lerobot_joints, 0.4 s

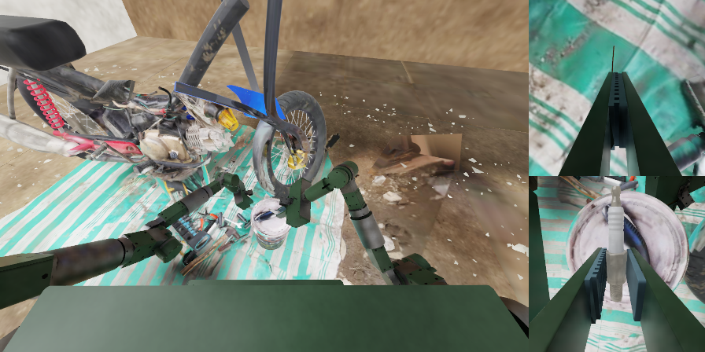R joints 125 -86 -115 -97 42 104 -38, 472 -60 285, 10 48 -87, 98 -18 1, 17. L joints -122 -100 127 -43 -31 56 49, 671 79 45, 13 -41 -90, -96 -28 -1, 1. Torso joints 196. Base. Camera 141 2 911, 64 0 -77, 0 -100 0
{"right_j1.pos": 124.7, "right_j2.pos": -86.4, "right_j3.pos": -114.6, "right_j4.pos": -97.1, "right_j5.pos": 42.4, "right_j6.pos": 104.5, "right_j7.pos": -38.5, "right_grip.pos": 19, "left_j1.pos": -121.5, "left_j2.pos": -99.8, "left_j3.pos": 127.0, "left_j4.pos": -43.0, "left_j5.pos": -31.1, "left_j6.pos": 55.9, "left_j7.pos": 48.6, "left_grip.pos": 1, "t1.pos": 196.0, "forward.pos": 0.0, "left.pos": 0.0, "turn_left.pos": 0.0}

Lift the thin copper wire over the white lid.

{"right_j1.pos": 124.7, "right_j2.pos": -86.4, "right_j3.pos": -114.6, "right_j4.pos": -97.1, "right_j5.pos": 42.4, "right_j6.pos": 104.5, "right_j7.pos": -38.5, "right_grip.pos": 0, "left_j1.pos": -121.2, "left_j2.pos": -99.4, "left_j3.pos": 127.1, "left_j4.pos": -44.9, "left_j5.pos": -30.8, "left_j6.pos": 57.1, "left_j7.pos": 47.8, "left_grip.pos": 0, "t1.pos": 196.0, "forward.pos": -0.1, "left.pos": 0.0, "turn_left.pos": 0.0}
